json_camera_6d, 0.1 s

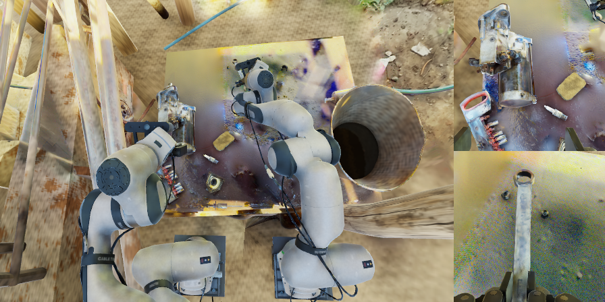R 93 -376 1280, -17 -27 95, 94 -33 8, 18. L -197 -15 795, 5 -19 98, 100 1 -5, 89. Camera 1150, -6 -34 -94
{"right": {"position": [0.093, -0.376, 1.280], "rotation": [-0.295, -0.904, -0.310, 0.940, -0.333, 0.077], "gripper": 0.018}, "left": {"position": [-0.197, -0.015, 0.795], "rotation": [-0.004, -0.981, -0.193, 0.999, 0.007, -0.053], "gripper": 0.089}}

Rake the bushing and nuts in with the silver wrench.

{"right": {"position": [0.092, -0.393, 1.301], "rotation": [-0.286, -0.885, -0.367, 0.940, -0.333, 0.070], "gripper": 0.000}, "left": {"position": [-0.197, -0.016, 0.795], "rotation": [-0.004, -0.981, -0.193, 0.999, 0.007, -0.053], "gripper": 0.089}}
